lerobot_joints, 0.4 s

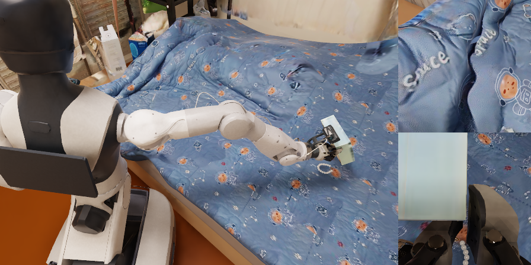R joints 26 -18 -124 -48 101 -5 -36, 173 -994 224, 21 -97 -10, -98 -21 -6, 2. L joints 113 -81 -89 -123 80 -2 -26, 451 242 189, 95 -13 -27, -13 -99 0, 126. Camera -482 -467 1012, 66 7 -75, 11 -99 0
{"right_j1.pos": 25.9, "right_j2.pos": -18.0, "right_j3.pos": -124.1, "right_j4.pos": -47.6, "right_j5.pos": 101.1, "right_j6.pos": -5.1, "right_j7.pos": -35.9, "right_grip.pos": 1, "left_j1.pos": 113.3, "left_j2.pos": -80.8, "left_j3.pos": -89.0, "left_j4.pos": -123.1, "left_j5.pos": 79.7, "left_j6.pos": -2.4, "left_j7.pos": -26.4, "left_grip.pos": 100}

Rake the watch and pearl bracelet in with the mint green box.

{"right_j1.pos": 12.4, "right_j2.pos": -15.0, "right_j3.pos": -108.4, "right_j4.pos": -41.2, "right_j5.pos": 98.7, "right_j6.pos": -3.8, "right_j7.pos": -34.8, "right_grip.pos": 0, "left_j1.pos": 113.3, "left_j2.pos": -80.8, "left_j3.pos": -89.0, "left_j4.pos": -123.1, "left_j5.pos": 79.7, "left_j6.pos": -2.4, "left_j7.pos": -26.4, "left_grip.pos": 100}
